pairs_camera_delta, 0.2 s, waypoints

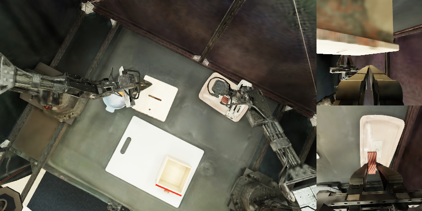R 306 -13 898, -1 9 100, 47 -88 8, 23. L -35 -84 848, 89 -14 43, -21 -97 10, 0. Camera 982, 0 -10 -100

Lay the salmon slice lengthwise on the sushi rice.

R: position x=-5 y=-23 z=+30 rotation rx=-0.4 ry=+0.1 rz=+0.2 grip=-23
